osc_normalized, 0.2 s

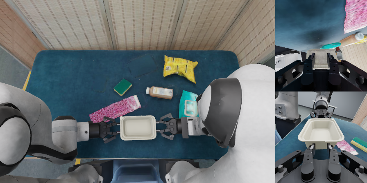R 242 -125 81, 7 95 -31, 97 1 24, 30. L 240 65 82, 10 -93 -36, 97 1 24, 30. Camera 125 -34 867, 38 0 -93, -4 -100 -1

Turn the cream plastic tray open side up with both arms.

[-0.005, 0.010, -0.086, -0.082, 0.202, -0.011, 0.29, -0.006, 0.011, -0.089, 0.102, 0.202, 0.016, 0.29]
